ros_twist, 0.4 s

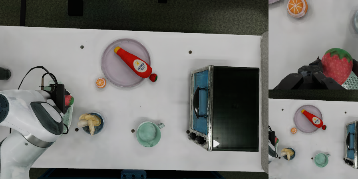R 481 308 156, 1 -8 -100, -100 -5 -1, 46. Camera 504 28 935, 4 -2 -100, 2 -100 3

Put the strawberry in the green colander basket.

twist: {linear: {x: -0.021, y: 0.091, z: -0.052}, angular: {x: 0.07, y: -0.01, z: 0.14}}
gripper: {position: 0.006}
